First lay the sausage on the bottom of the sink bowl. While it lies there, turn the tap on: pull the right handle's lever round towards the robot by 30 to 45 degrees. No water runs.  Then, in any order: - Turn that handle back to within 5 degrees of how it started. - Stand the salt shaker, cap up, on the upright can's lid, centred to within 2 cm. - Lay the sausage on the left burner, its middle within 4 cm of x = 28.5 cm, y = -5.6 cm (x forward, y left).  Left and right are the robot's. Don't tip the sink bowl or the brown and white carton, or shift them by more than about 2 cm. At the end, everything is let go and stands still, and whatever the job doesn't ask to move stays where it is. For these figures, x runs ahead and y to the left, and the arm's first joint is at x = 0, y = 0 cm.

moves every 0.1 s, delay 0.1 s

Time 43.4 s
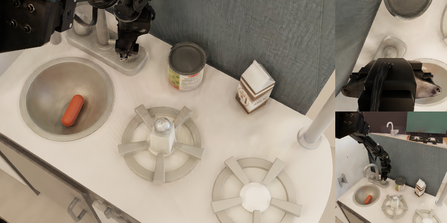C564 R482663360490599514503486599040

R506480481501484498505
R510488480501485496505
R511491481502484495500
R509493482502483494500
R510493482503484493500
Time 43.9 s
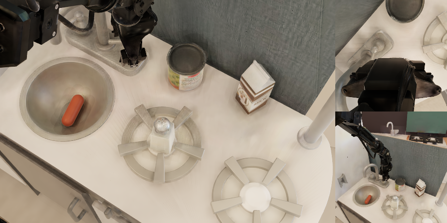C564 R483656351491599512472486595047

R510493482503483494500
R511493483503483494500
R511494482502484494500
R510493481502484494500
R510493482503484494505
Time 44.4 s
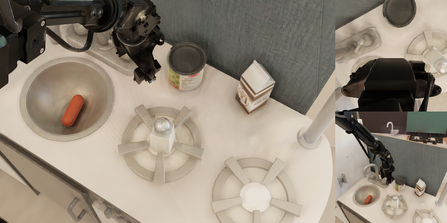C564 R487653342497599514443487581047

R511493482503484493505
R511493482502484494500
R510493482503483494500
R511494482503484494500
R511493482503485494500
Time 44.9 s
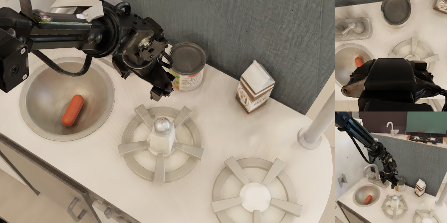C564 R491651333502599517418492557051

R511494481503485494500
R509494482503485494500
R510498482502489496505
R510500484502494497505
R508501488502497498500
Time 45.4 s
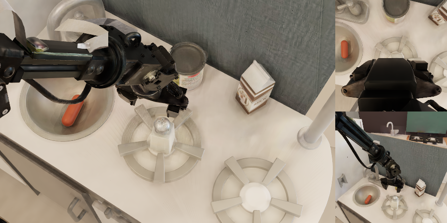C564 R495650324506598521405499531054

R505504493
R504506496
R502508497
R501509497
R501510497
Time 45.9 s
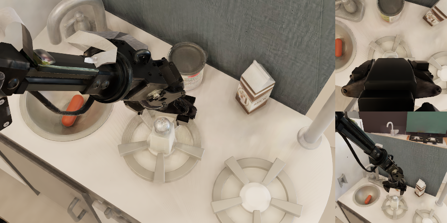C564 R498650322509597524404501529056

R501510497
R500508497
R500505498
R500503498
R499503498
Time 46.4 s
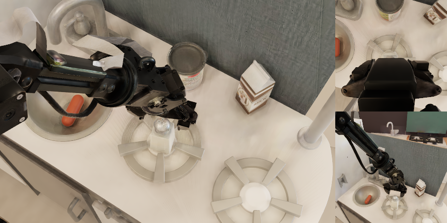C564 R498653321508597524404501529056

R499503499
R500503499
R500502499
hold
R500502499
hold
R500502499
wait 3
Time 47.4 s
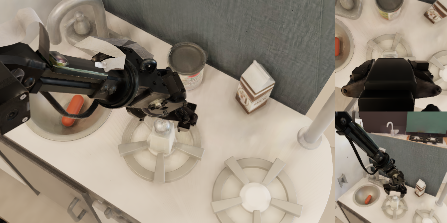C564 R498654321508597524404500530056

hold
R499509500
R500517500
R499514499
R499512499
R500512500
R499513500
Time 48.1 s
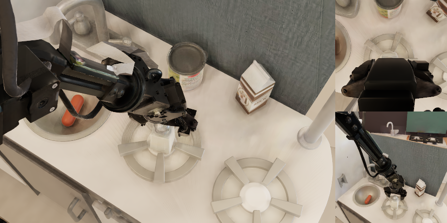C564 R498659321508597524404500530056

R500510501
R500506500
R500505500
R500506501
R500507501
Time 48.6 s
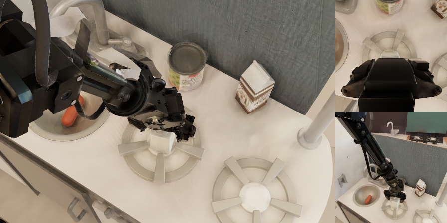C564 R498664321507597524404500530056

R501507501
R500506501
R500503501500500500460
R500500501500500500460
R500500501500500500460
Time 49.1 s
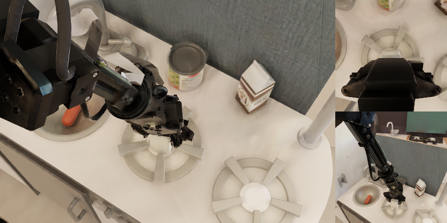C564 R497667321506597523405499530036

R500500501500499500472
R501499501500499499472
R500499501500499499472
hold
hold
hold
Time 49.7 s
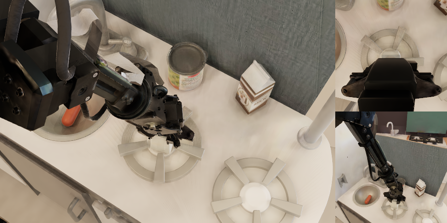C564 R497667321507597523405500530029

hold
R500486501
R500473501
R502461509
R505453516
R507466526
R509479536502500498490
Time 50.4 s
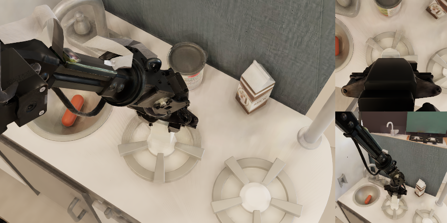C564 R499654323506598521405499532028

R504491530
R504497530
R504503533
R503503529
R502503526
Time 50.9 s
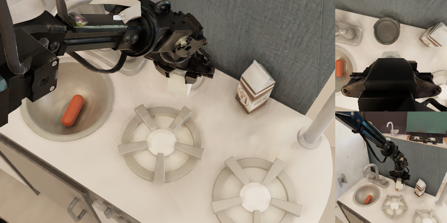C564 R504649338508597524406500533028

R503503523499500500490
R503502522
R500502518
R500502513
R500501510
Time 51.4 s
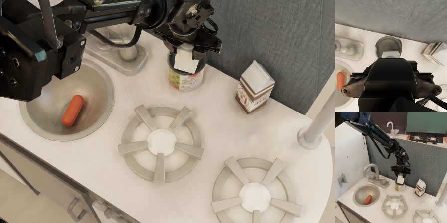C564 R507650348509597524406500534028

R500501508
R500501509
R499501509
R499501508
R499500508
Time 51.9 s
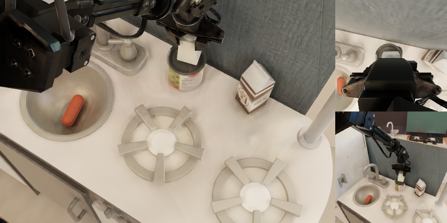C564 R508651352508597524406500533028

R499500506
R499500503
R498500502
R498500501
hold
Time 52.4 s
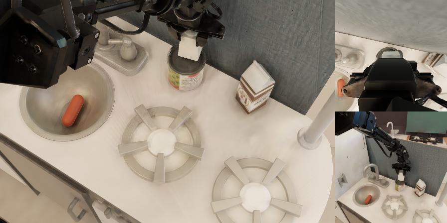C564 R508651354508597524406500533028

R498500501
R498500501
R498500501
R498499501
hold
R498500501
R498499501
R498499501
R498500501
hold
R497500501
R498499501
R497503500
R497506499
R496507499
R496507499
R495508499
R496507499
R496505500500499500517
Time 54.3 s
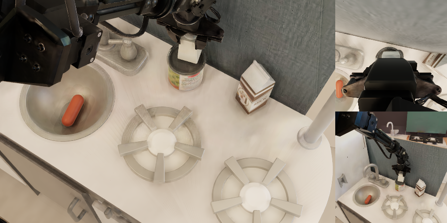C564 R508653354509597524406500533028

R497502501500500500517
R497501501499500500514
R497501501
R497501500
R497501501
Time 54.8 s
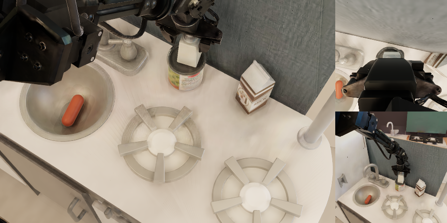C564 R508654354509597524406500533044

R498500500
R498501500
R498501500
R497501501
R497501501
R498500500
R498501500
R498500501
R497500501
R498501500
R498501500
R498501500
R498501500
R498501500
R495488495
R491476490
R483467483
R477460481
R470477483500499500500
R466494486498499501500
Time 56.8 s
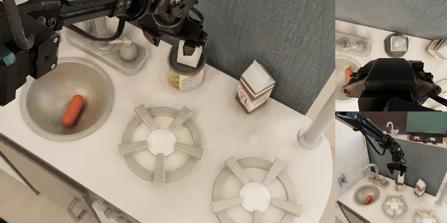C564 R500645347508597522406500534044

R467503489497499501500
R467504490498498500500
R466505489498498500500
R467505490498498500500
R468508492498498500500
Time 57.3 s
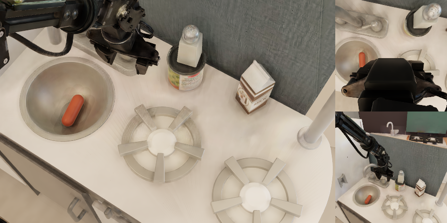C564 R484648340504599516406499535044

R467511492498498501500
R468512493498498501500
R470517495497499501500
R471522498497498501500
R473523498496498501500
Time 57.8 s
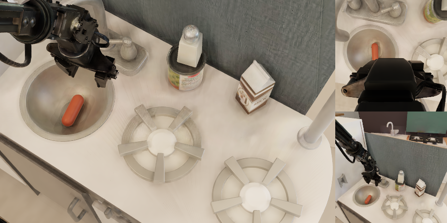C564 R469654338503599514407498536044

R475528498495498501500
R478531501496498501500
R480531501496498501500
R486530503497499500500
R491527504
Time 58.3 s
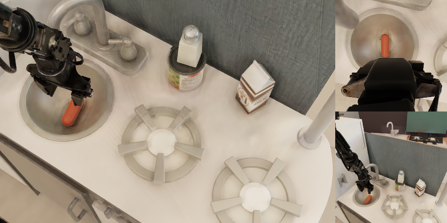C564 R459668337501600507406498535044

R494524502
R495519502
R496512502
R498510502
R499510503
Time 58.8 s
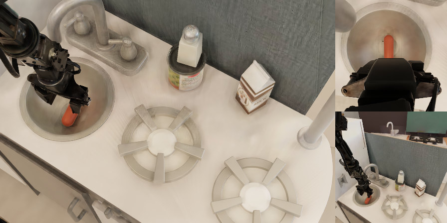C564 R457677339501600506406499535044

R499509502
R499508502
R499508502
R499508502
R499507502
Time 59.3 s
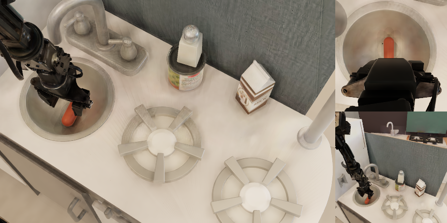C564 R457681339501600506406499535044

R499504501
R499501501
R499500502
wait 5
R499507504
R499513507
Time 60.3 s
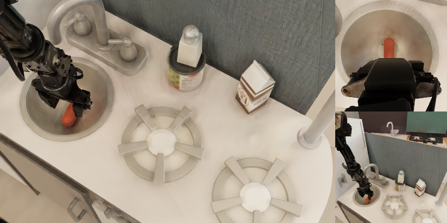C564 R457683340501600506406499535044

R499514506
R499510503
R499508501
R500508500
R500508500
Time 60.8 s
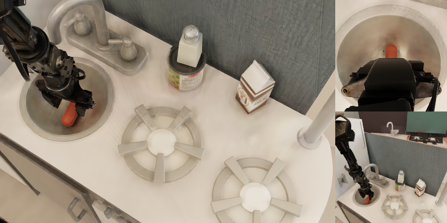C564 R457688342501600506406499534044

R500508500
R500508500
R500507500
R500504499499500501460
R500501500500501501460
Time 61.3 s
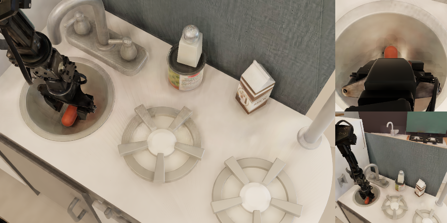C564 R457692342501600506406499534037

R500501500500501500470
R500500500500501500481
R501500500500500500481
R501500500500500500481
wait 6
R500487498
R500474497
R500459498
R501447500
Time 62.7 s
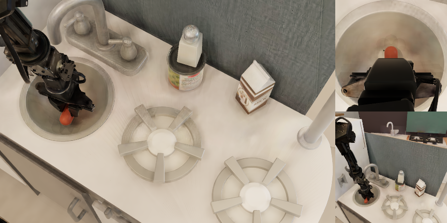C564 R456687341501600506406499534020

R511449496
R521453491
R530469486500499499490
R537482486
R533490486500501499490
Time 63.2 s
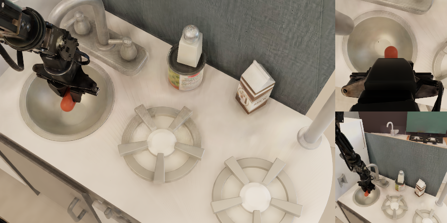C564 R463668338501600507405499532020

R533492485500500498490
R535492484
R534493486500500499490
R534494485
R535494483499501499490
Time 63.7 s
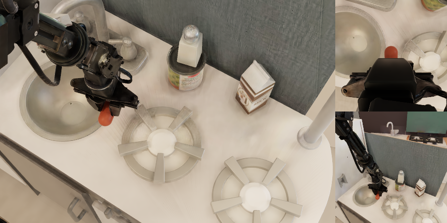C564 R478666330503600506404501529020

R534493485499501498490
R533496486
R531500485500500499490
R524501489
R516508492
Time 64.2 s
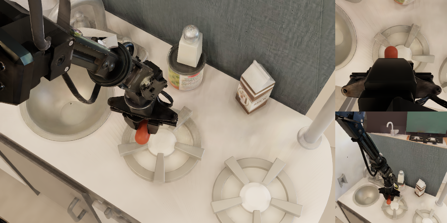C564 R492665323504600505404503527020

R511512495
R507515494
R506510496
R504509497
R503508498
